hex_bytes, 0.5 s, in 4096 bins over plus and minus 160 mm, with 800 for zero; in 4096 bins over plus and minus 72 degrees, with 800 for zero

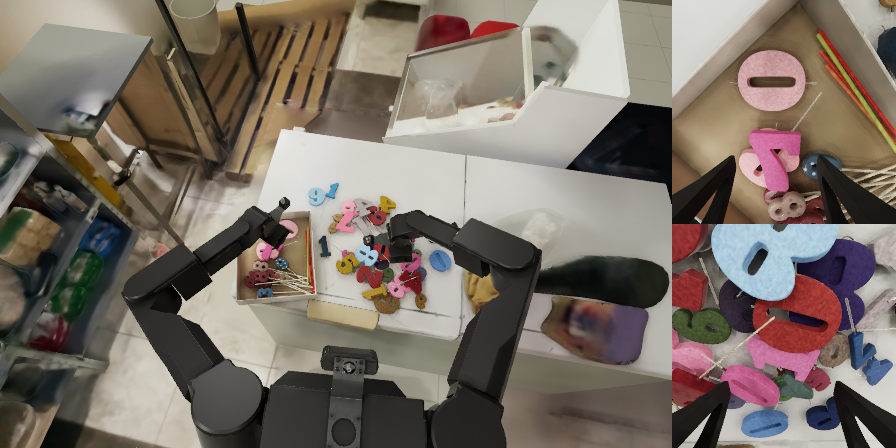R 206 1075 479, 11 99 9, -3 -9 100, 80. L -184 1058 515, 12 97 21, 82 2 -58, 64. Camera 1140, 1 89 47, 100 -1 0

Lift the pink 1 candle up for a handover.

7FC7F98047FE7FF7FF3338008008008008008005CF
